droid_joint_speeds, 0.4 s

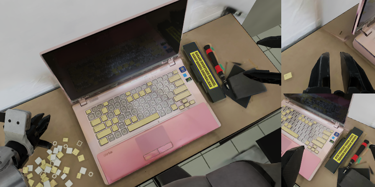R joints 37 -68 -79 -4 38 51 84, 173 -342 230, 70 41 -58, 48 -88 -3, 81. L joints -32 26 5 -8 6 52 -60, 354 118 68, 58 -62 -53, -72 -69 2, 12. Camera 70 -1 671, 33 -20 -92, -51 -86 0

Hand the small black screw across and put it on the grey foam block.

[0.00, 0.00, 0.00, 0.00, 0.00, 0.00, 0.00, 0.00, -0.34, -0.08, -0.32, 0.75, 0.06, -0.47, -0.03, 0.85]
